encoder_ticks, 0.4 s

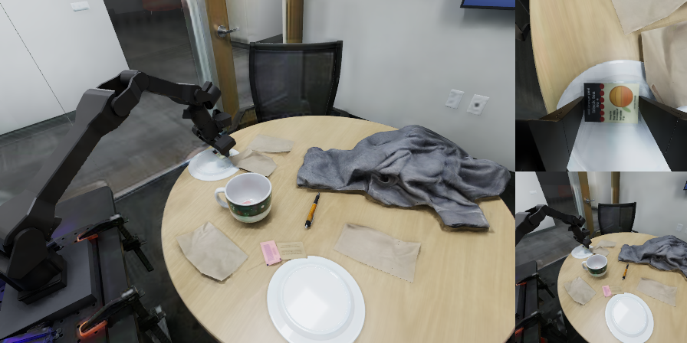R joints 35 156 123 -41 7 25, 478 309 25, 31 6 -95, 15 -99 -1, 60. Camera 239 -421 531, 35 69 -63, 86 -51 -8
2446,3817,3453,1579,2132,2335,60

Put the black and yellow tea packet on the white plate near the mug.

2425,3788,3492,1493,2149,2417,54
